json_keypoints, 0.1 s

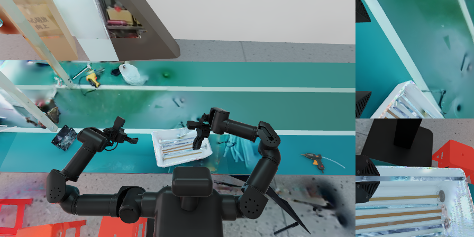R 375 -66 160, -40 27 -87, 91 23 -35, 9. L 445 354 192, 43 -27 -86, -53 -85 0, 108. Camera -83 43 1318, 51 1 -86, 1 -100 0
{"right": {"points": [423.5, -98.1, 265.2, 361.9, -69.1, 165.2, 388.5, -62.4, 155.1]}, "left": {"points": [393.3, 386.1, 295.0, 411.2, 299.5, 191.6, 479.4, 407.7, 192.0]}}

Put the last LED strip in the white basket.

{"right": {"points": [421.0, -98.1, 226.9, 363.0, -68.5, 125.7, 381.1, -64.0, 118.6]}, "left": {"points": [393.2, 386.1, 295.0, 411.3, 299.6, 191.7, 479.4, 407.7, 192.1]}}
